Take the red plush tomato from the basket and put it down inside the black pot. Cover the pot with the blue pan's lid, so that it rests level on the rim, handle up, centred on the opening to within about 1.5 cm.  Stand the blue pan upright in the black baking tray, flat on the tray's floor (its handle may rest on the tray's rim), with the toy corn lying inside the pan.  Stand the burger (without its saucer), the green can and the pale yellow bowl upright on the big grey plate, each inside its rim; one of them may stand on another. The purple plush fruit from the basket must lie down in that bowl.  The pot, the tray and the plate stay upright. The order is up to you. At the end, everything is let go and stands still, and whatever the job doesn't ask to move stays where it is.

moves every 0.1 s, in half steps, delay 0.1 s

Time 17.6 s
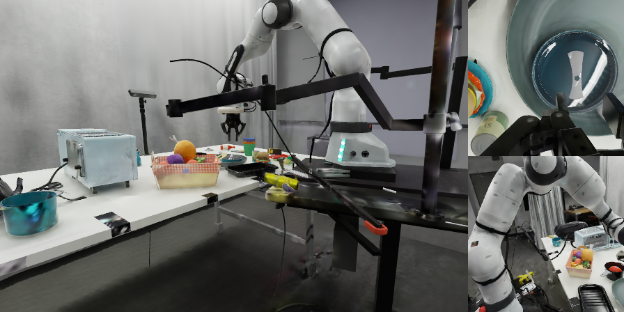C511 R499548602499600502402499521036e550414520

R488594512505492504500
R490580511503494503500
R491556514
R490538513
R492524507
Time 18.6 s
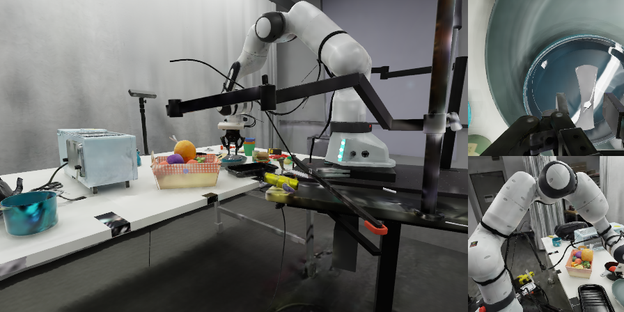C511 R499566603499600507402498519036e545424524

R495504502
R495504502
R497502503
R497502503
R497500503
hold
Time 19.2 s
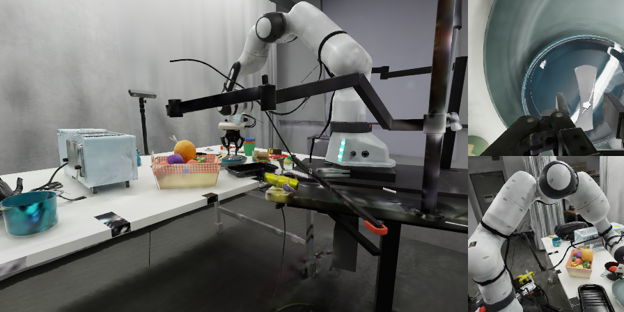C511 R498566603497600506402496518036e545424525

hold
hold
hold
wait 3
R500500500498500499464
R500500500498500499464
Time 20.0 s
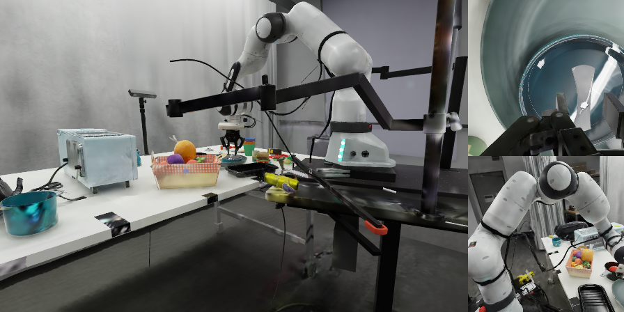C511 R498566603497600506402496518035e545424525

R501500498498500499465
R503500499498500499476
R503500497498500499485
R503500497498500499488
R503500497498500499488
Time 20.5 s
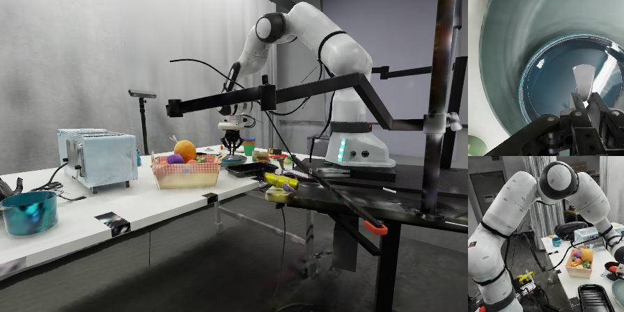C511 R498566603497600506402496518012e545425525

R503500499498500499488
hold
hold
hold
hold
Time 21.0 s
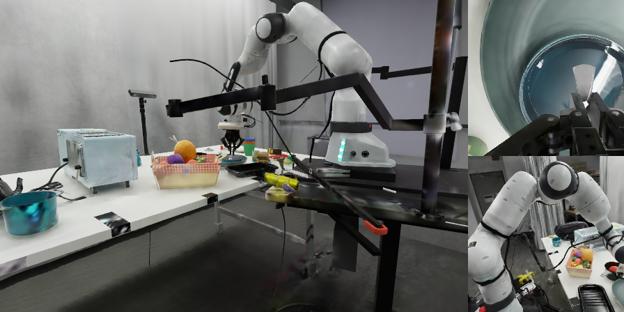C511 R498566603497600505402496518012e546424525

R503472499
R503446499
R488402488
R473364477
R439362445
R413378416500498496490
R397414393499498493490
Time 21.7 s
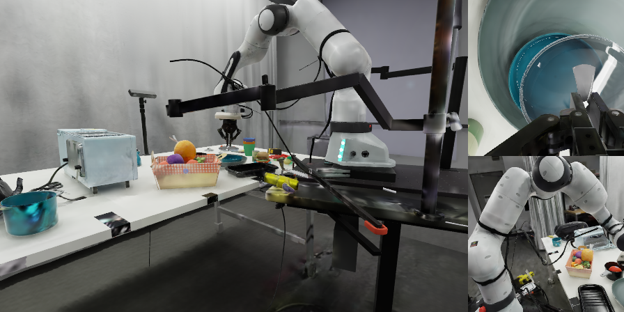C511 R492551601496600503402495517012e547418520

R390444385499500493490
R388462391502500492490
R387468401502500492490
R389470411502500492490
R388472417503500495490
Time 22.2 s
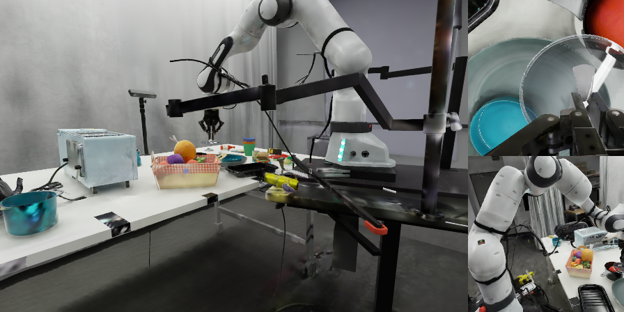C511 R469541579498600499401498514012e544414510

R403480438503502495490
R421486452504502495490
R452494480505502494490
R476498500507502494490
R491500509506504496490
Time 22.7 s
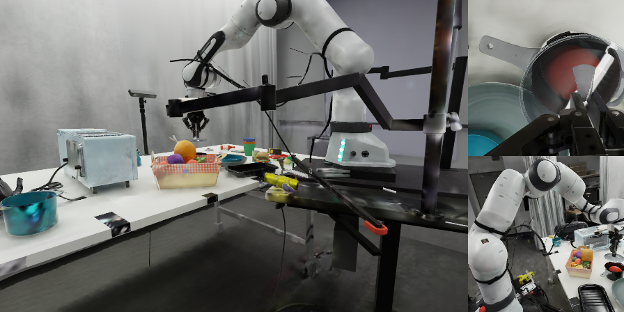C511 R454538566499600497401499513012e540416505

R497500512506504496490
R499498511506504496490
R499498511506504496490
R498498508505502498490
R497498505
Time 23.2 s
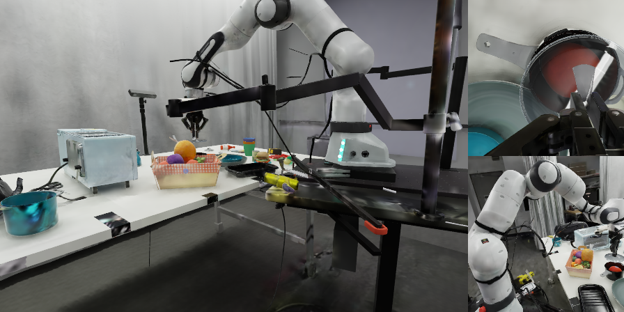C511 R453538567500600499401500514012e539417505

hold
hold
hold
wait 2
R494530499
R488558501
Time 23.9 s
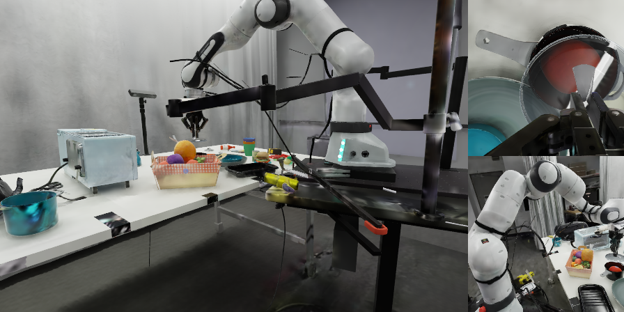C511 R453538568501600500401501514012e538418505

R488576503
R487584505
R488572508
R488556508
R491536505499502506490
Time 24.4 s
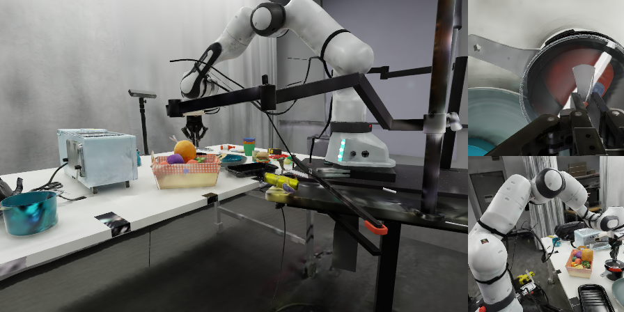C511 R453550567503600500401503513012e535424507

R496522500499502506490
R495510497499502506490
R495504497499502506490
R493500497499502506490
R494500499499502506490
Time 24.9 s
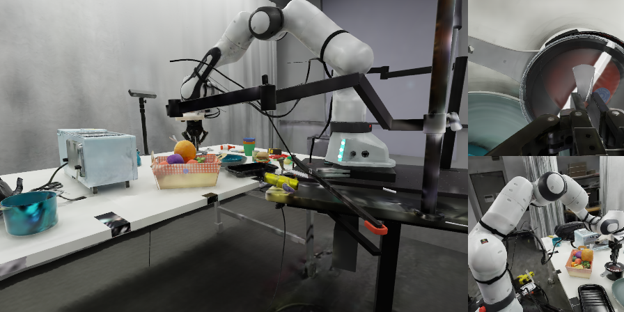C511 R453554567503600501401503513012e534426507

R494500499499502506490
R494500499499502506490
R497500497497502505490
R500502496
R502502496
R503500497
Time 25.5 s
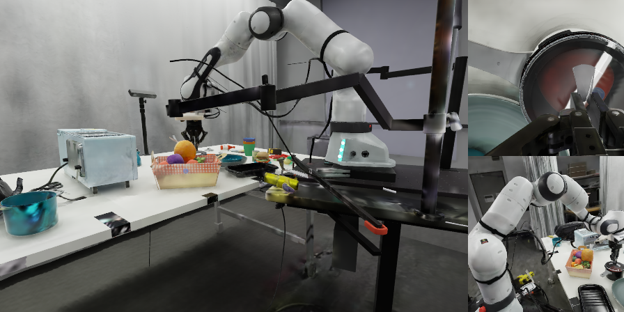C511 R452554567501600500401501515012e534426508

hold
hold
R503498499
R503498499
R503498499
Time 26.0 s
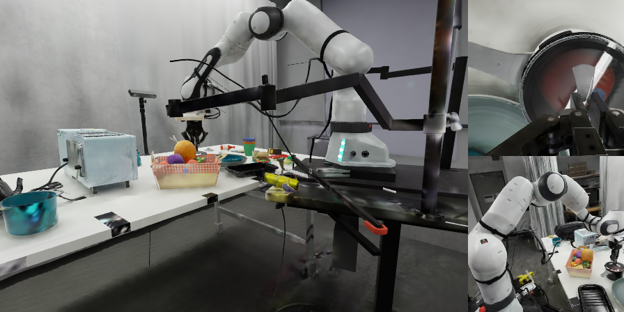C511 R452554567500600500401500514012e534426508

R502498496
R502498496
R503500497
R504502495
R503502497500500500522
R501500498500500500522
R501500498500500500522
